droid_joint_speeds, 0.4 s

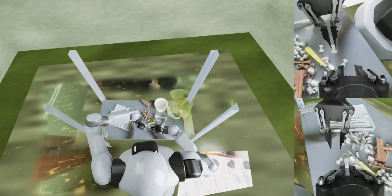R joints -66 56 1 96 4 -21 -38, 376 -56 70, 35 64 -68, 88 -48 0, 10. L joints -11 -64 84 -83 -13 14 48, 380 18 75, -16 -21 -97, -80 60 0, 29. Camera -5 -11 1400, 49 -3 -87, -9 -100 -2

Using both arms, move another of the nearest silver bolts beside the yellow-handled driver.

[0.03, -0.04, 0.11, -0.22, 0.07, 0.14, -0.04, 1.00, -0.01, -0.19, 0.10, 0.22, 0.18, -0.41, 0.08, 0.67]
